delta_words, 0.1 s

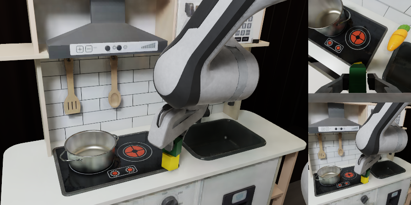R 63 329 550, -13 99 8, 56 0 83, 31. Camera 399, 2 39 92, 100 -5 0

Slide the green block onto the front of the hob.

R left 7 down 2 away 3 ccw 1 tipleft 1 open 6
